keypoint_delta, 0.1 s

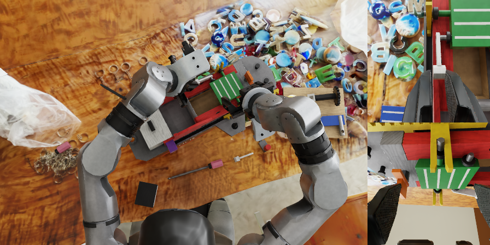R 130 711 236, -22 84 50, -91 1 -41, 74. L 28 728 268, 52 81 27, 45 1 -89, 11. Camera 846, 0 97 23, 100 0 0

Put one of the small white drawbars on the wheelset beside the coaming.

R494496498488500501498498500 L503500496495500510505500490
